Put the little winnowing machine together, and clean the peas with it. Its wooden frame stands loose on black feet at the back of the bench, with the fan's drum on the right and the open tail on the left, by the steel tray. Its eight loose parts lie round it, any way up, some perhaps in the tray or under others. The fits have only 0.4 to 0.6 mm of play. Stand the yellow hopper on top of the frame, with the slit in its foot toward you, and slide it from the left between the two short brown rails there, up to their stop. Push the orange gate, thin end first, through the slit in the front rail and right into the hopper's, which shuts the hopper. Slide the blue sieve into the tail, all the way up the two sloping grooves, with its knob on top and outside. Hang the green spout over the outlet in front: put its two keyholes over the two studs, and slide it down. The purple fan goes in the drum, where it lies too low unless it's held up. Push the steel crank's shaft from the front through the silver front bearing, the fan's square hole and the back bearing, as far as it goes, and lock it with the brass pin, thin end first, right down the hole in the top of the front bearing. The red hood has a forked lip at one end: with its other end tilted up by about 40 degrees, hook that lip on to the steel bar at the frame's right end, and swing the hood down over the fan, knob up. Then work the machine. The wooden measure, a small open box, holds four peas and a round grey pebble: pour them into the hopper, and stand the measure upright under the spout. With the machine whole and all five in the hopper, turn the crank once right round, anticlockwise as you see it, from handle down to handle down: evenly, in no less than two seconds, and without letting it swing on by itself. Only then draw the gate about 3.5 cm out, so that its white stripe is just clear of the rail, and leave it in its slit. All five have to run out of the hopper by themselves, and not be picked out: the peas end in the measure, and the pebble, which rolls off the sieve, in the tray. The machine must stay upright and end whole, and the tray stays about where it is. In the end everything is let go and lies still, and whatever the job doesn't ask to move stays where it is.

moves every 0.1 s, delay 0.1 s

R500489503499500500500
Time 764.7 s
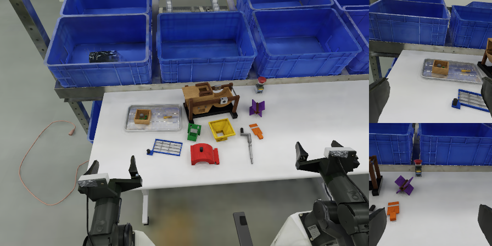C552 R601643342501519598600494500100 L451640327492511599599492509100

R499478506498500500500
R499462514496500500484
R498445521497500500484
R498441529498500500460
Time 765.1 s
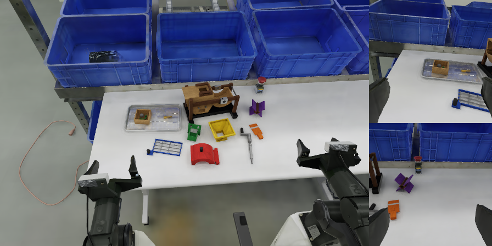C552 R601639344501525597600494501090 L451640327492511599599492509100

R498442535498500500462
R498450537498500501460
R498454538498500501476
R497469532496500503489
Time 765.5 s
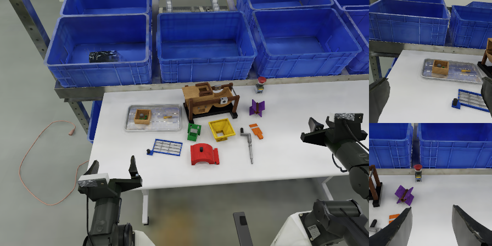C552 R601626354501532595600494501038 L451640327492511599599492509100

R495481526494500505500
R488501516488499508500
R482514510483498511500
R475529502476498512500
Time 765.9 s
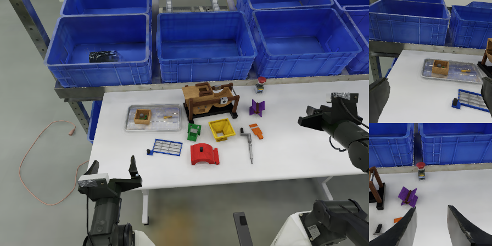C552 R598625362498543590600501502032 L451640327492511599599492509100

R470538497472497512500
R466543495467498510500
R464545496465498506500
R464543497465500503500
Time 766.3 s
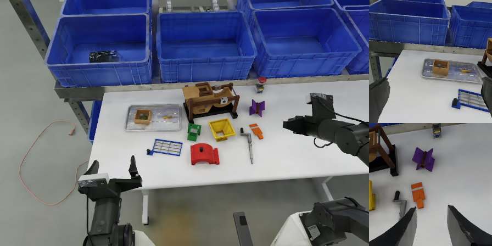C552 R588641360488571569599513503032 L451640327492511599599492509100

R466541496466501500500
R470539495468501496500
R473537495469502493500
R475534495472502492500
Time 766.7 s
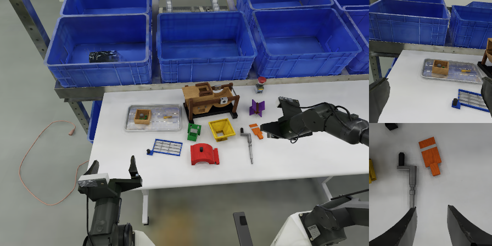C552 R576658360489593536599513497032 L451640327492511599599492509100

R477531496475502491500
R481523497480501492500
R485517497484500492500
R490509496488500494500
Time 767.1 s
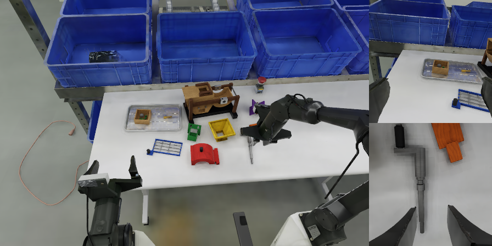C552 R568671361497599511600504494032 L451640327492511599599492509100

R494503495491500495500
R499495493494500496500
R502489493496500497500
R504486492497500498500
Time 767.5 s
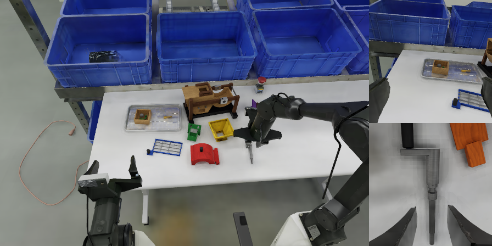C552 R564677362500600505600500495032 L451640327492511599599492509100

R505485492497500498500
R506486492497500498500
R506486492497500498500
R506487492498500498500
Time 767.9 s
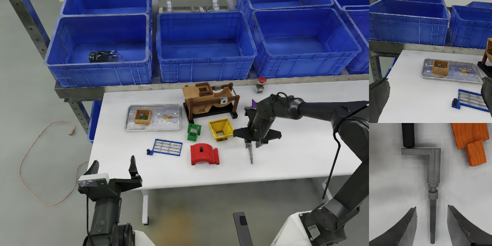C552 R564676362500600504600500494032 L451640327492511599599492509100

R505490494
R504494495
R502497497
R502499499
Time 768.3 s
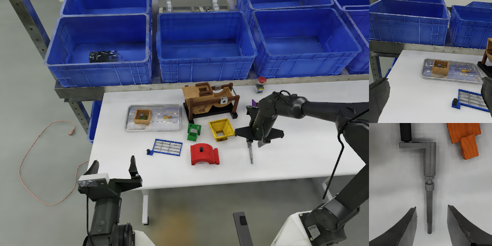C552 R565673360501600502600499494032 L451640327492511599599492509100

hold
hold
hold
R498501502500501498500
R496502504500502496500
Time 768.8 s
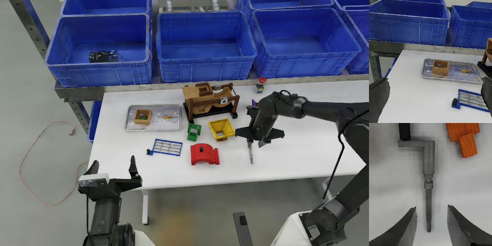C552 R565673360501600502600499494032 L451640327492511599599492509100

R497506504500502497500
R500513502500501497500
R502518500
R501522501
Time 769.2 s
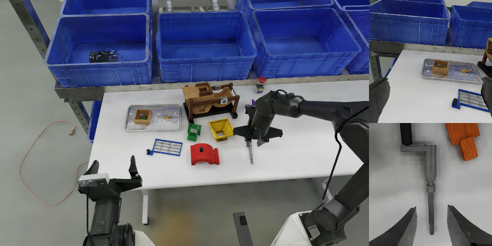C552 R564674361504600503600496492032 L451640327492511599599492509100

R501523500
R501522500
R501519500
R501516500
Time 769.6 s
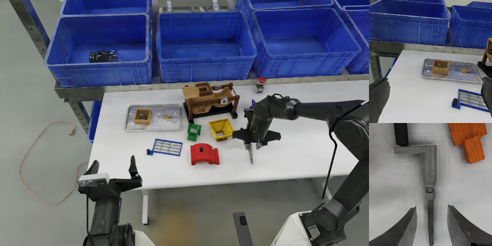C552 R564679361505600503600496492032 L451640327492511599599492509100

R501512499
R501509499
R502507499
R501507498
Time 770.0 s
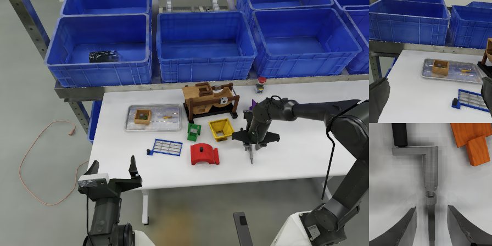C552 R564680361505600503600496492032 L451640327492511599599492509100

R501506498
R501506499
R501505499
R501503499
hold
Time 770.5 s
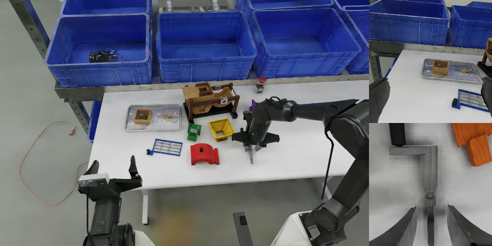C552 R564682361505600503600495492032 L451640327492511599599492509100

hold
hold
hold
R500500500499500500468 L501488503499500500500
R500500500499500500468 L502477507498501500500
